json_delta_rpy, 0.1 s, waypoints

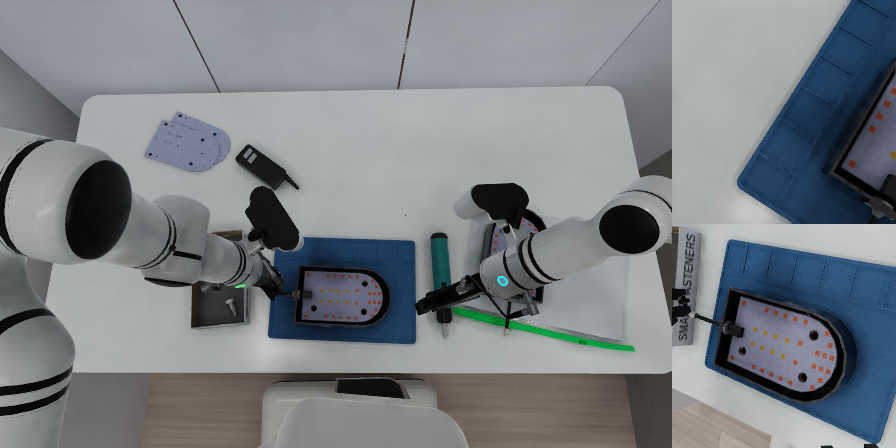R 231 -123 163, -18 46 -87, 24 -83 -50, 22. L 284 134 95, 8 -13 -99, -83 -56 1, 15. Camera 157 -2 852, 28 4 -96, 2 -100 -3

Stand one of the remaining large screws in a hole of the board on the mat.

{"right": {"position": {"x": 0.5, "y": -0.3, "z": -0.3}, "grip": 0.36}, "left": {"position": {"x": -4.3, "y": -13.1, "z": 2.8}, "rotation": {"roll": -4.2, "pitch": -1.6, "yaw": 1.6}, "grip": 0.13}}
